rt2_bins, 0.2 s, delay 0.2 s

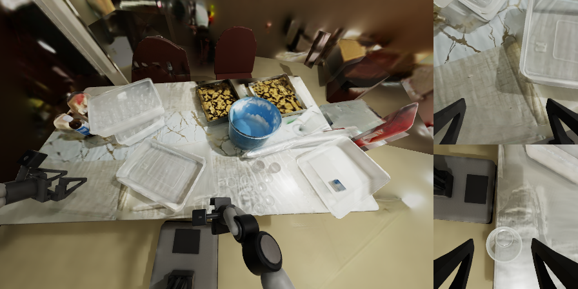R 342 -221 78, -5 47 -88, 100 10 -1, 62. L 452 284 186, 51 -14 -85, -26 -97 0, 89. Base. Camera 371 -245 621, 45 3 -89, 3 -100 -2

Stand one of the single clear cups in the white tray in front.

0 126 127 121 126 130 127 81 128 128 128 128 128 128 0 128 128 128
